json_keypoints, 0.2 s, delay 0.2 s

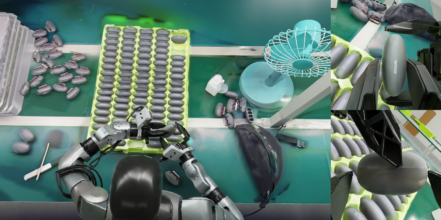R 275 -59 105, 82 55 -13, 51 -63 58, 81. L 278 -41 122, 15 -95 -29, -86 -27 43, 26. Camera 13 -45 1083, 33 0 -94, 5 -100 1
{"right": {"points": [176.2, -125.4, 120.7, 249.1, -27.3, 75.7, 301.0, -90.9, 134.6]}, "left": {"points": [260.1, 72.6, 156.8, 258.1, -47.0, 132.1, 298.2, -34.7, 112.4]}}

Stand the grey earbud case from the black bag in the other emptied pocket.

{"right": {"points": [130.4, -178.3, 140.9, 192.9, -75.7, 90.1, 255.1, -140.2, 138.5]}, "left": {"points": [260.7, 73.2, 156.3, 270.4, -42.9, 125.8, 287.7, -37.5, 117.3]}}
